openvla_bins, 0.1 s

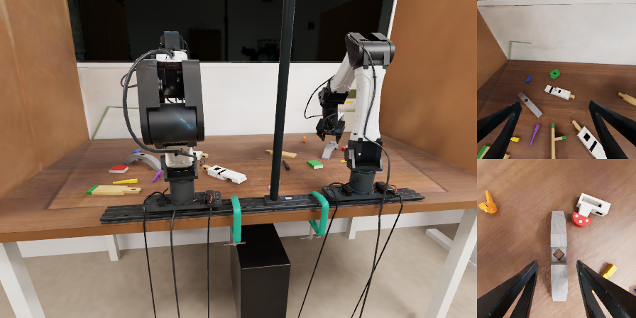R 401 -83 1093, 27 64 72, 84 20 -50, 56. L -197 -204 816, -20 7 98, 98 -7 20, 99. Camera 378, 0 -93 -36

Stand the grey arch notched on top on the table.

129 130 130 128 128 128 142 128 128 128 128 128 128 254
